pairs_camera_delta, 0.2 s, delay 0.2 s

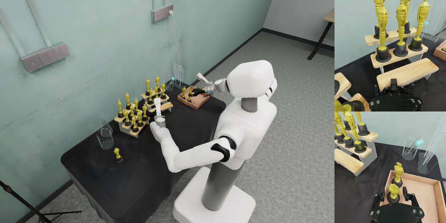R 196 -149 1610, -77 13 63, 42 -64 65, 48. L -89 -2 1510, -19 -36 91, 98 -13 15, 0. Camera 1115, 0 -72 -69

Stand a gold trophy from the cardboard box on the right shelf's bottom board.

R: position x=-11 y=-2 z=+5 rotation rx=-0.4 ry=-0.6 rz=+0.5 grip=-48
